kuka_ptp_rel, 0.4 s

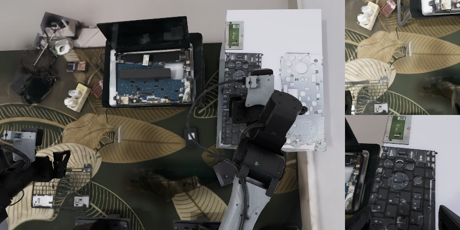R joints -23 95 100 -48 -20 -18, 439 -309 451, 76 4 -65, 5 -100 0, 65. L joints 12 78 97 -84 5 12, 279 225 444, 43 -1 -90, -3 -100 -1, 98. Camera 282 -194 1091, 15 12 -98, 0 -99 -12

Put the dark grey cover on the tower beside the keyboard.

R: PTP_REL {A1 -4.38, A2 -7.98, A3 -7.53, A4 -2.67, A5 -3.59, A6 -4.11}
R: GRIP(66.0)
